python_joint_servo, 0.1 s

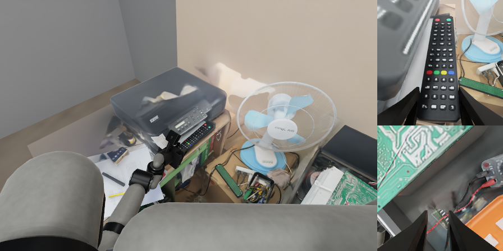R joints 44 15 75 -107 -14 16 -82, 129 -565 148, 50 4 -87, 10 -100 1, 24. L joints 19 19 -10 -101 -3 5 -28, 520 77 136, 72 -58 -38, -63 -78 -1, 43. Torso joints 640. Base. Camera 58 59 769, 68 -1 -73, 1 -100 2
right.servo_j([0.776, 0.264, 1.305, -1.873, -0.248, 0.273, -1.438])
right.gripper.move(0.024)
left.servo_j([0.336, 0.336, -0.175, -1.766, -0.053, 0.085, -0.482])
left.gripper.move(0.043)
torso.move(0.640)
base.move(0.000, 0.000, 0.000)

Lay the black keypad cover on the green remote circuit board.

left.servo_j([0.345, 0.339, -0.182, -1.785, -0.055, 0.094, -0.473])
left.gripper.move(0.037)
